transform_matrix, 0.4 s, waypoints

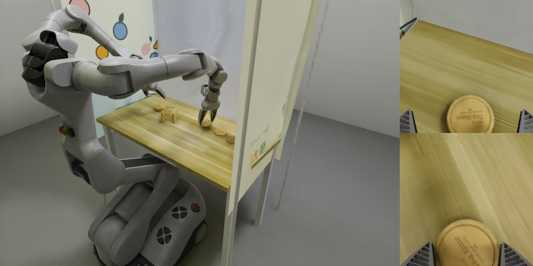R 655 -121 47, 13 28 -95, 91 -41 0, 72. L 629 263 108, 55 20 -81, 35 -94 0, 114. Camera -397 -884 766, 67 52 -53, 61 -79 1
right matrix: 0.395 0.910 0.125 0.655 0.866 -0.415 0.279 -0.121 0.306 -0.002 -0.952 0.047; gripper: 0.072
left matrix: 0.760 0.351 0.547 0.629 0.287 -0.936 0.203 0.263 0.583 0.003 -0.812 0.108; gripper: 0.114

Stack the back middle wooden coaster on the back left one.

right matrix: 0.436 0.888 0.148 0.656 0.849 -0.460 0.260 -0.238 0.299 0.012 -0.954 0.052; gripper: 0.058
left matrix: 0.759 0.351 0.548 0.629 0.287 -0.937 0.202 0.263 0.584 0.004 -0.811 0.108; gripper: 0.116
